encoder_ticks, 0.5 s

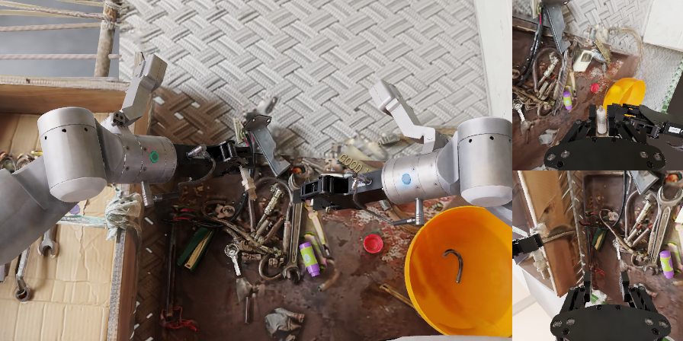R joints 40 46 -67 -101 140 37 -38, 348 -25 187, 3 68 -73, -6 -73 -68, 34. L joints -36 56 57 -107 -145 30 40, 388 77 221, 21 -67 -72, 17 -70 70, 13. Camera 131 53 988, 31 0 -95, 1 -100 0
2508,2570,1290,895,3645,2466,1611,34,1637,2680,2694,829,396,2388,2501,13

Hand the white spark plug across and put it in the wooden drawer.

2487,2492,1311,915,3657,2398,1467,35,1740,2784,2590,767,390,2273,2516,0
